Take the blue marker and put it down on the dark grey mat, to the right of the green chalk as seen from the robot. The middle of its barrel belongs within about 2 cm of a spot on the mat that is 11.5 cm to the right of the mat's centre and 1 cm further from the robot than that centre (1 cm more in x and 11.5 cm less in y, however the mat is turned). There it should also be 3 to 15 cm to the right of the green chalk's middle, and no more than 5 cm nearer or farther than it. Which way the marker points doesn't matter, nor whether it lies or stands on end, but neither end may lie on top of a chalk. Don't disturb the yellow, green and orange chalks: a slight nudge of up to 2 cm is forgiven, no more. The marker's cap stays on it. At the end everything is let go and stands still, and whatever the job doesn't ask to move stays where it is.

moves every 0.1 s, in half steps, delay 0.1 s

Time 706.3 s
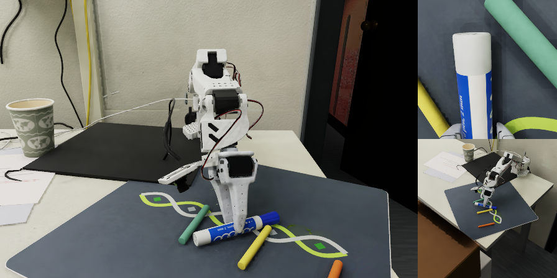C521 R510564335507588453463546581016

R499502499500502500485
R497490503
R498476506
R499458507
R499440507
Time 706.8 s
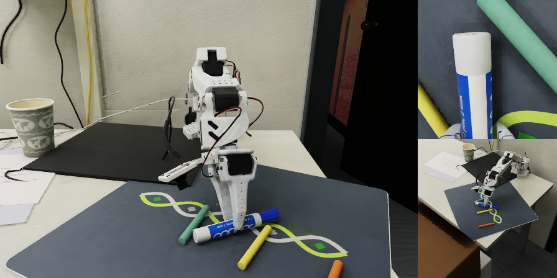C521 R510563337507590456463543582016

R499460501
R500476494493500499490
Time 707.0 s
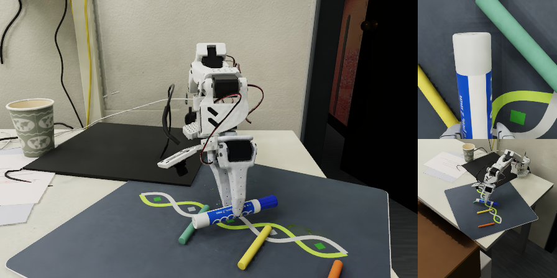C521 R510559338507590457463542583016

R500490497
R500492497
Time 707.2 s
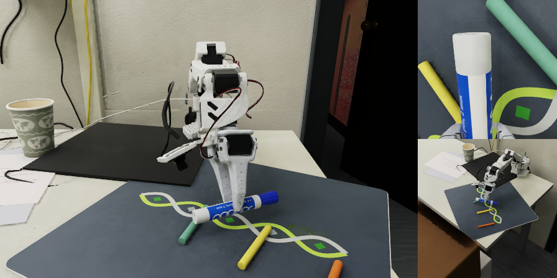C521 R510558338507590456463543582016

R500490497
R500492497
R500492497
R500492497
R501496499
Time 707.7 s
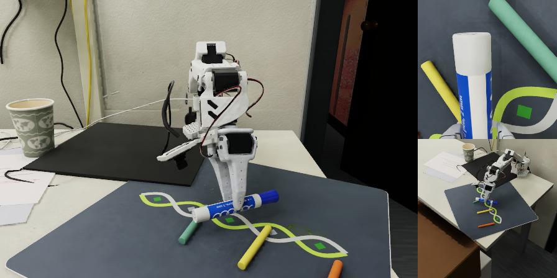C521 R510557338507589456463544582016

hold
hold
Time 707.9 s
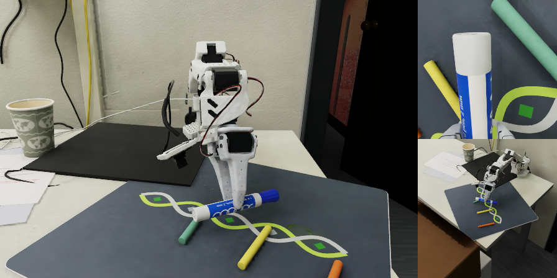C521 R510557337507589455463544582016

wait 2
R471496506506500505490
R441492512509500511490
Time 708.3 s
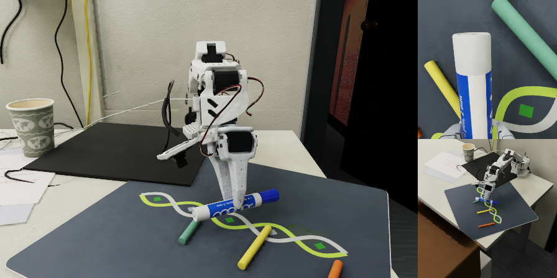C521 R510557337507589455463544582016

R440490508506502508490
R440492511506504508490
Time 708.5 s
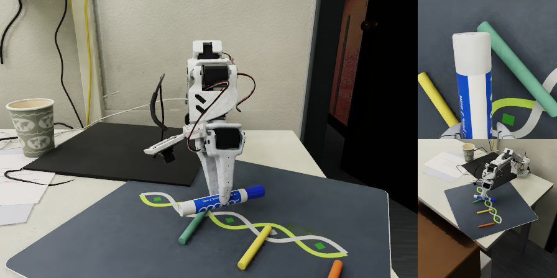C521 R504556339504591459460539583016

R433498515509502508490
R439500515509502508490
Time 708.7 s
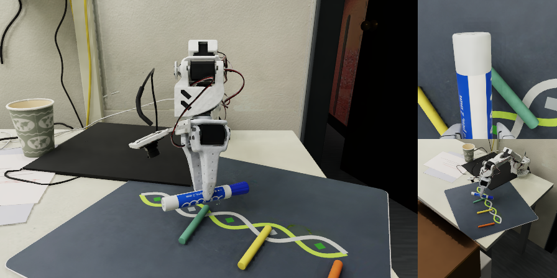C521 R498555340501592461459536584016

R440506516510502506490
R435512519510502506490
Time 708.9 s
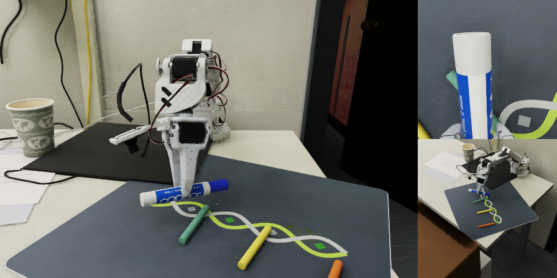C521 R492554342499593464458532585016

R454514515507502504490
R468524515510502501490
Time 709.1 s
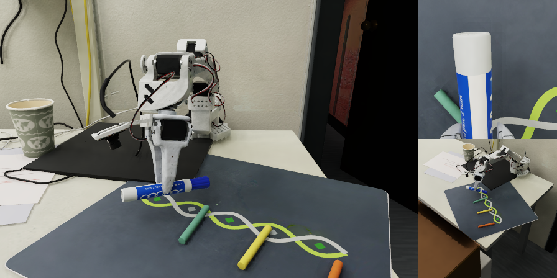C521 R486554343496594465458530586016

R467540516514498502490
R472542510510500501490
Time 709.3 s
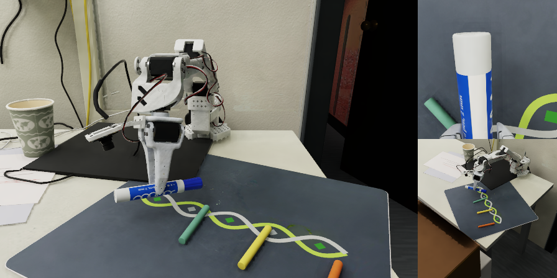C521 R484556344496595468457527586016

R485546508508500499490
R493536505
